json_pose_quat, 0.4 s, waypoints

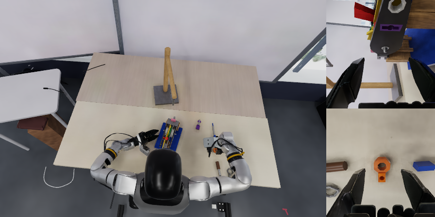R 241 -286 39, 1 -2 -100, 100 3 1, 53. L 284 46 86, 44 -90 -2, -4 0 -100, 63. Camera -91 8 1041, 49 1 -87, 7 -100 2
{"right": {"position": [0.241, -0.286, 0.039], "rotation": [0.011, 0.695, 0.719, -0.002], "gripper": 0.053}, "left": {"position": [0.284, 0.046, 0.086], "rotation": [0.148, -0.174, 0.691, -0.686], "gripper": 0.063}}

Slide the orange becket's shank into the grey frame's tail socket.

{"right": {"position": [0.240, -0.289, 0.013], "rotation": [0.010, 0.694, 0.720, -0.002], "gripper": 0.052}}
